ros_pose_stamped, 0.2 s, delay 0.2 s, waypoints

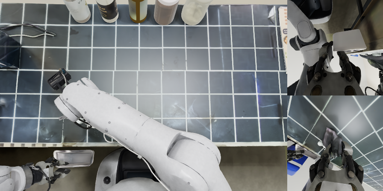R 389 202 74, 11 18 -98, 69 -72 -5, 27. L 131 295 -14, 6 -57 -82, 100 4 5, 10. Camera 301 2 857, 13 -2 -99, 0 -100 2
right_pose: {position: {x: 0.3893, y: 0.2018, z: 0.0742}, orientation: {x: -0.923, y: -0.369, z: -0.088, w: 0.065}}
right_gripper: {position: 0.0275}
left_pose: {position: {x: 0.1312, y: 0.2948, z: -0.0140}, orientation: {x: 0.665, y: 0.683, z: -0.192, w: 0.233}}
left_gripper: {position: 0.0102}

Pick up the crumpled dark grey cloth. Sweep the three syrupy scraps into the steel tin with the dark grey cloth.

right_pose: {position: {x: 0.3512, y: 0.2216, z: 0.0742}, orientation: {x: -0.913, y: -0.393, z: -0.081, w: 0.075}}
right_gripper: {position: 0.0000}
left_pose: {position: {x: 0.1392, y: 0.2908, z: -0.0140}, orientation: {x: 0.665, y: 0.682, z: -0.192, w: 0.236}}
left_gripper: {position: 0.0000}
